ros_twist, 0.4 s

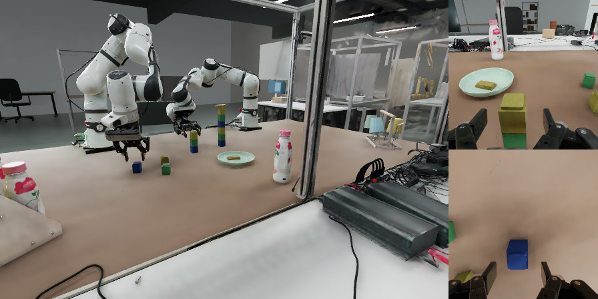R 450 -438 61, -18 10 -98, -42 -91 -1, 64. L 321 -110 96, 96 -2 -29, -2 -100 0, 77. Camera 1441 -610 386, -81 51 -29, 53 85 0

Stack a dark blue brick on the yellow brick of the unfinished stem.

right_twist: {linear: {x: -0.001, y: 0.003, z: -0.041}, angular: {x: 0.00, y: 0.00, z: 0.00}}
right_gripper: {position: 0.064}
left_twist: {linear: {x: 0.001, y: 0.002, z: -0.001}, angular: {x: 0.00, y: 0.00, z: 0.00}}
left_gripper: {position: 0.076}
